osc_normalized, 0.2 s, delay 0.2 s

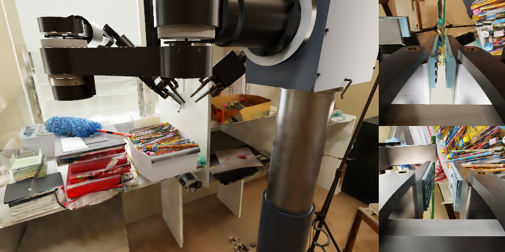R 356 115 354, 43 63 -64, -38 -52 -77, 17. L 402 153 334, -35 -59 -73, 44 58 -69, 6. Camera -302 599 517, 78 -54 -33, -57 -82 0

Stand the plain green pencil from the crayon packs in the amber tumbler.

[-0.004, 0.004, -0.002, 0.000, 0.000, 0.000, 0.60, 0.000, 0.000, 0.000, 0.000, 0.000, 0.000, 0.94]
